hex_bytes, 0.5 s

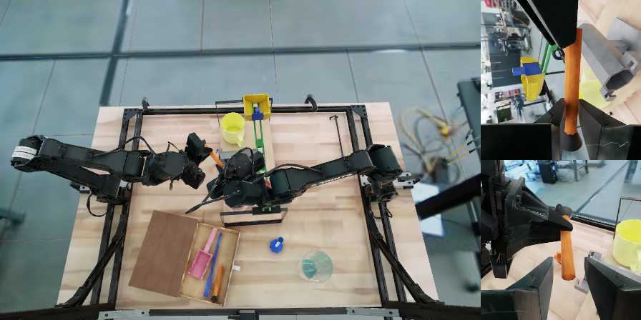R -65 785 330, -62 41 67, 78 17 61, 27. L -112 796 378, 71 42 57, -34 91 -25, 11. Camera 1036, -2 92 40, 100 2 0

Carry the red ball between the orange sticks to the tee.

7FA803868800800800A7C800800800800800800FFF
